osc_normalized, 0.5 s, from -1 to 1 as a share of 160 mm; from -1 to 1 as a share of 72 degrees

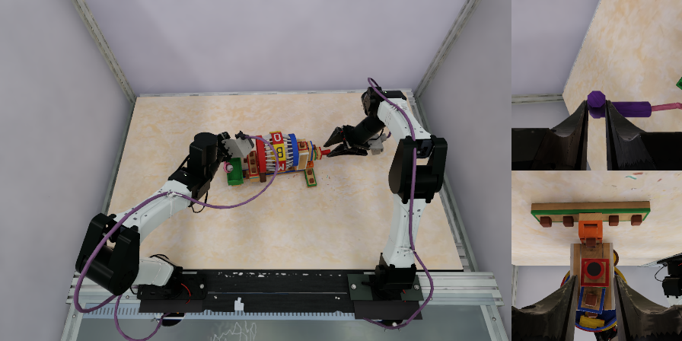R 406 -183 110, -7 50 -87, -99 -13 1, 36. L 401 186 186, 91 -19 -37, -41 -42 -81, 16. Camera -157 25 959, 50 4 -87, 1 -100 -4

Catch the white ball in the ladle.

[0.084, -0.175, 0.159, 0.002, -0.030, -0.021, 0.24, -0.167, -0.408, 0.011, 0.331, -0.211, -0.210, 0.99]
